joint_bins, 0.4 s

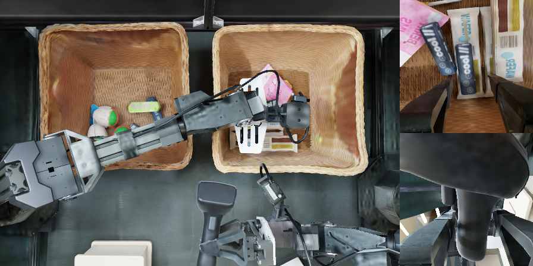R joints 8 -2 47 13 -45 82, -53 9 240, -1 100 -2, -1 -2 -100, 38. L joints 20 44 -37 -6 67 21, 180 -103 79, -1 -30 -95, -100 1 1, 38. Camera 115 20 801, 5 0 -100, 1 -100 0

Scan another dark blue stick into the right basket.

128 128 128 128 128 128 0 135 98 130 117 162 153 157
